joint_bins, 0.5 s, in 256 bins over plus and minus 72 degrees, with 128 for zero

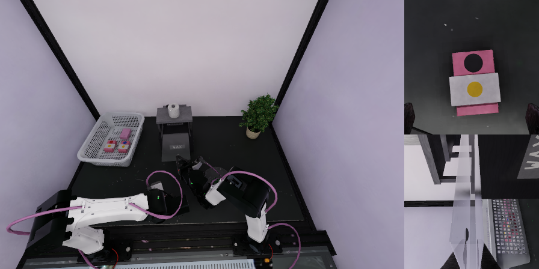R joints 51 109 37 73 21 91, 341 24 149, 87 50 0, 0 0 -100, 8. L joints -74 88 56 -60 -30 -94, 150 95 85, 47 16 -87, 34 -94 1, 80. Camera -113 -54 847, 65 -4 -76, -4 -100 2

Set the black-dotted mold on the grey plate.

128 128 128 128 128 128 0 124 136 127 133 128 120 224
